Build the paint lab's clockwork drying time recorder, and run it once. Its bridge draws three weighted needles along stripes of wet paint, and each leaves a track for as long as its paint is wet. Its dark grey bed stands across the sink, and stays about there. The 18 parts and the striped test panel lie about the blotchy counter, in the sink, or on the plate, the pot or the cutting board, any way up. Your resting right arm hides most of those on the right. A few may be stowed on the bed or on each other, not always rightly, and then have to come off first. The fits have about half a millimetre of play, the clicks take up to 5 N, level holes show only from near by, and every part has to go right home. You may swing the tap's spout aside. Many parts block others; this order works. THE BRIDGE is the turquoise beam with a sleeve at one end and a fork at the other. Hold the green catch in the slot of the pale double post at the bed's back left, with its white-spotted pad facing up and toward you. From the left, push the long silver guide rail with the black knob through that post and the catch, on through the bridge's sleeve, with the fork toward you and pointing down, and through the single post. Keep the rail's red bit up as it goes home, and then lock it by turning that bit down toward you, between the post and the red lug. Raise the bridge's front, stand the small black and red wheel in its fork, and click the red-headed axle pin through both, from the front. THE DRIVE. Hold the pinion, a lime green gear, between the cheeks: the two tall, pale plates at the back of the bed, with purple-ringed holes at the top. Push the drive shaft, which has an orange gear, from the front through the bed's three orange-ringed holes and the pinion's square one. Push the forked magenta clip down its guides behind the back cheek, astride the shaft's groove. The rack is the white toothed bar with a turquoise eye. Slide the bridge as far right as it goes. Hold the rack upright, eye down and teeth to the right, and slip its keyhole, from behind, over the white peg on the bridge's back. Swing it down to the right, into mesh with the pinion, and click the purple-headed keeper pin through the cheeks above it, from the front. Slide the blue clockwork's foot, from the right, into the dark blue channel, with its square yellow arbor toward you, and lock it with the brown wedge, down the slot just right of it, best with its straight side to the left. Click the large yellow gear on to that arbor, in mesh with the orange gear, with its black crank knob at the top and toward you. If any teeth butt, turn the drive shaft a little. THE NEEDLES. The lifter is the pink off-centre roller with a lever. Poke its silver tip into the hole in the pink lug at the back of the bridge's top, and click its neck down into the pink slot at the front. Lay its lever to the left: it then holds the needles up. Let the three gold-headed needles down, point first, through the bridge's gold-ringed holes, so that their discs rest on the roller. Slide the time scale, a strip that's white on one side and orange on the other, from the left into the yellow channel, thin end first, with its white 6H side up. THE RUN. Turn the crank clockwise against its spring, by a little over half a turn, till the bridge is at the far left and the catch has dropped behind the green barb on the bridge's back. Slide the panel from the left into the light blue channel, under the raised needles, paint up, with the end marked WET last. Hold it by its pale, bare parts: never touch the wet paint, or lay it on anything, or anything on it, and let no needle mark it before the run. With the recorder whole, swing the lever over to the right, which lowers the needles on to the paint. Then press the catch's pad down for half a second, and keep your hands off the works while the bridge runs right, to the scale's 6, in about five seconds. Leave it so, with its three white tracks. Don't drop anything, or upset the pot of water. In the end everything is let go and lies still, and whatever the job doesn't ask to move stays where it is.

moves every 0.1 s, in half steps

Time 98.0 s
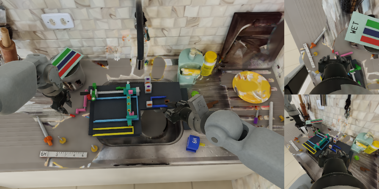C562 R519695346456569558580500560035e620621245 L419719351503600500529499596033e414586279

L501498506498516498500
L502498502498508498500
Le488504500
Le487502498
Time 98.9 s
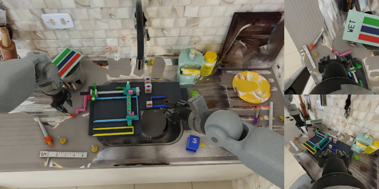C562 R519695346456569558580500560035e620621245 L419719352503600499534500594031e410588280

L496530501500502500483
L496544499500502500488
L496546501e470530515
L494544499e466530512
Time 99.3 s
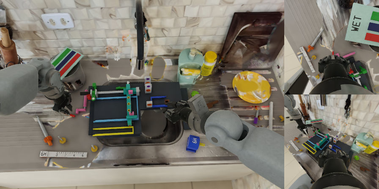C562 R519695346456569558580500560035e620621245 L417728351503600499535500594017e407592283

L502526502
L505518503
L501518504
L500520500
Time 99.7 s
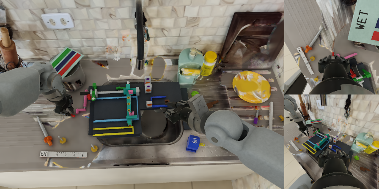C562 R519695346456569558580500560035e620621245 L418732351503600499535500594017e405595284

L500516502e480514503
L500512502e478514502
L504512499
L504512501
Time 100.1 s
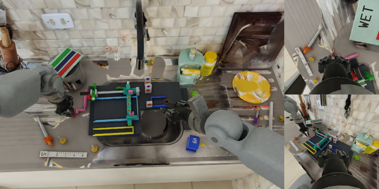C562 R519695346456569558580500560035e620621245 L418735351503600499535500594017e403598285

L502512502
L502510502
L502504502
Le489504498
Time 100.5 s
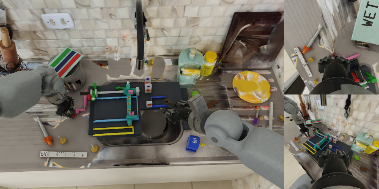C562 R519695346456569558580500560035e620621245 L418737352503600499535500594017e403599286

Le489504498
hold
hold
L500500500500502502483
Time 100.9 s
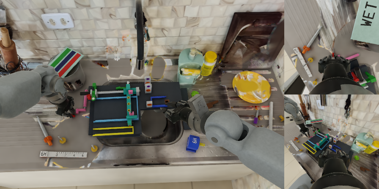C562 R519695346456569558580500560035e620621245 L418737352503600499535500594014e402599286

L500500500500502502483
L502500500500500500491
L502500500500500500493
L502500500500500500493
L500500500500500500493
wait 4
L500486500
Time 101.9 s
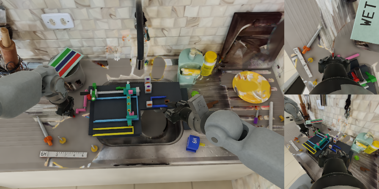C562 R519695346456569558580500560035e620621245 L418736352503600499535500594008e402598285

L500474500
L510448498502506500493
L521430490500510500493
L551424479500528500493
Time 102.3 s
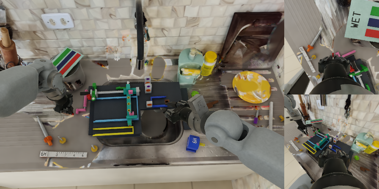C562 R519695346456569558580500560035e620621245 L421725350502600499541500591008e403592281

L577430466502542500493
L595438453502546500493
L599444450500544502493
L605452449500544502493e516472477
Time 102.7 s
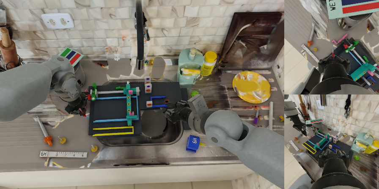C562 R519695346456569558580500560035e620621245 L440713342501600500568499574008e409582275

L605456449500546500493e507480481
L608466446500544500493
L610474446500546502493
L612492444500550502493e522502508
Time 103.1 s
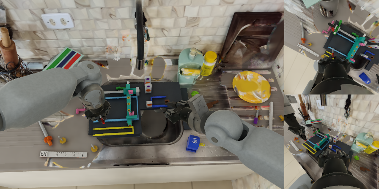C562 R519695346456569558580500560035e620621245 L462706332500600500588499547008e415579273

L607506449502550500493e514516522
L602536447500550500493
L595558451500552500493
L566556462498538500493e517546548
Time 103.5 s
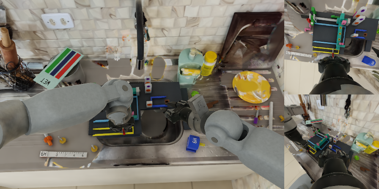C562 R519695346456569558580500560035e620621245 L482714322500600501599499513008e421583278

L540542475498526500493e493550544
L521520490500512500493
L510504496
hold
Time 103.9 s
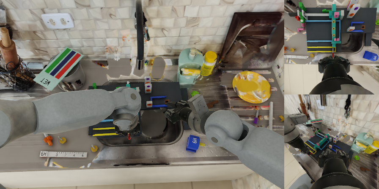C562 R519695346456569558580500560035e620621245 L486717320500600501600500505008e420589283

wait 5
Le478518512
Le457538522
Le459538521
hold
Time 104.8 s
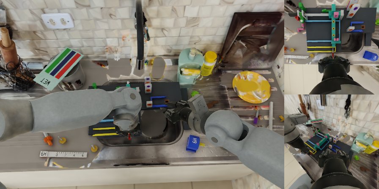C562 R519695346456569558580500560035e620621245 L486717320500600501600500505008e416593286

hold
hold
hold
hold
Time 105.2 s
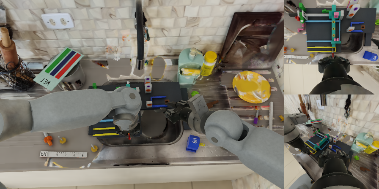C562 R519695346456569558580500560035e620621245 L486717320500600501600500505008e415594286

hold
hold
hold
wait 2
L503502504504500499493
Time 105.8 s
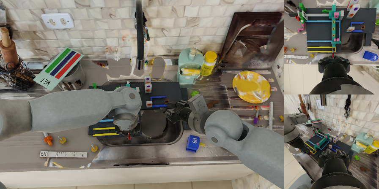C562 R519695346456569558580500560035e620621245 L486717320500600502600500505008e414594286

L505502507508500501493
L505502503508502501493
L504500499
L501500496
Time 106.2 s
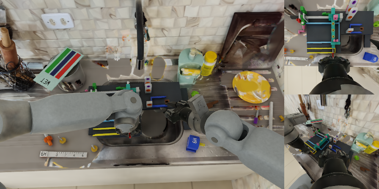C562 R519695346456569558580500560035e620621245 L487718322500600506600500505008e415594286

hold
hold
L502502498
L502502500
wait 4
L501500504
L501500506
L499500506
L497500507
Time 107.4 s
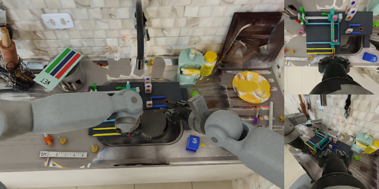C562 R519695346456569558580500560035e620621245 L487718322500600506600500504008e415594286

L498502511
L498500513
L498500514
L498500513
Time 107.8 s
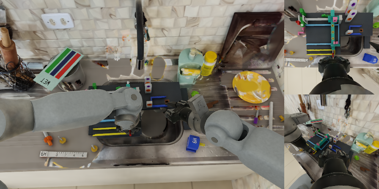C562 R519695346456569558580500560035e620621245 L487718324500600506600500504008e415595287

L498500514
L498500511
L498500513
L500500500
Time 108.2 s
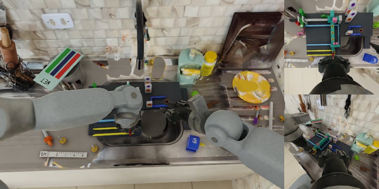C562 R519695346456569558580500560035e620621245 L487718325500600506600500504008e416595287

L500500500500500500492
hold
hold
L498500500
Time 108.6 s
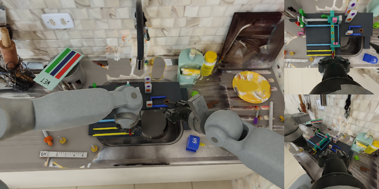C562 R519695346456569558580500560035e620621245 L487718325500600506600500504008e415595287

L494500499
L494500501502498500492
L494500503
L495500505
L495500509
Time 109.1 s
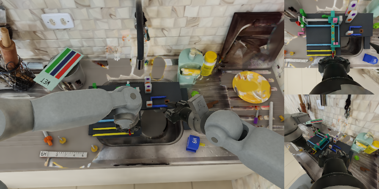C562 R519695346456569558580500560035e620621245 L487718325500600506600499504008e415595287

L496500513
L495500515
L495500517
L497500515
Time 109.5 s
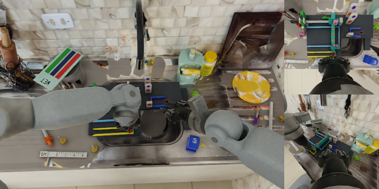C562 R519695346456569558580500560035e620621245 L486718327500600506600499504008e415595287

L498500511
L498500513
L497500515
L497500517
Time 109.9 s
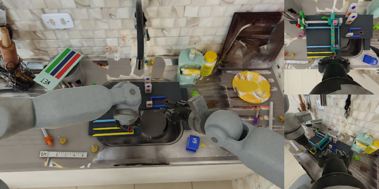C562 R519695346456569558580500560035e620621245 L486718328501600505600499504008e415596287

L495500519
L500500500500500500493
hold
hold
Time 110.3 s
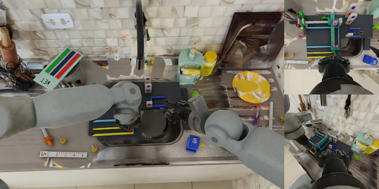C562 R519695346456569558580500560035e620621245 L486718328501600505600499504008e415596288

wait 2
L498498502
L498498502502498502493
L499498506
L497498509
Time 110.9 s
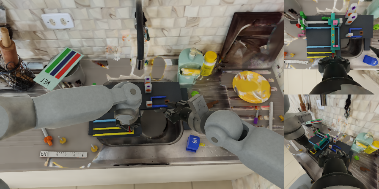C562 R519695346456569558580500560035e620621245 L486718328500600506600500504008e416596288

L498498513
L498498514
L499498518
L498498521
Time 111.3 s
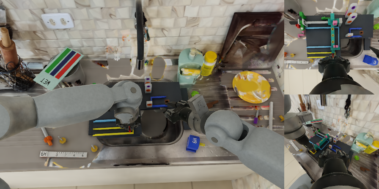C562 R519695346456569558580500560035e620621245 L486718328500600505600500503008e416596288

L497498519
L497498519
L499498516
L498498513
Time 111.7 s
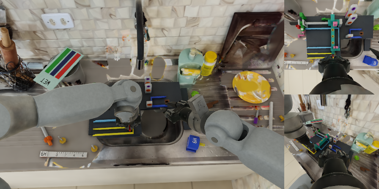C562 R519695346456569558580500560035e620621245 L486718329500600505600500504008e416596288

L498498513
L498498513
L498498511
L498498511
L498498513
L498498513
L498498513
L498498513
L498498513
L498498513
L498498513
L498498514
L498498514
L498498513
L498498513
L498498513
L500500500500500500493
hold
L500498500
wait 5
L500500500500500500514
L500500500500500500507
hold
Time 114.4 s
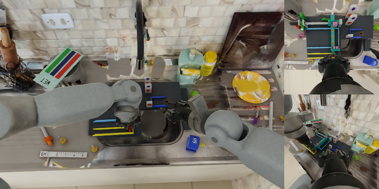C562 R519695346456569558580500560035e620621245 L486718329500600505600500504015e416596288

hold
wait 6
R494484503502500502509 L500488500
R490470504505502505509 L500476498
R477432508514504510507 L497458496500494500500
